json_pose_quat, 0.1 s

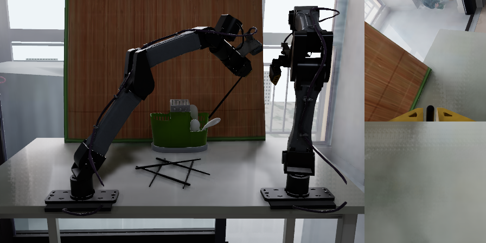R 272 -354 296, 44 2 -90, 0 -100 -2, 93. L 306 -209 331, 58 -64 -50, -81 -40 -43, 5. Camera -950 37 483, 97 -1 -26, -2 -100 0
{"right": {"position": [0.272, -0.354, 0.296], "rotation": [0.012, -0.974, 0.002, -0.228], "gripper": 0.093}, "left": {"position": [0.306, -0.209, 0.331], "rotation": [0.079, 0.677, -0.541, 0.492], "gripper": 0.005}}

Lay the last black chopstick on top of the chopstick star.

{"left": {"position": [0.282, -0.190, 0.300], "rotation": [0.082, 0.716, -0.555, 0.415], "gripper": 0.000}}
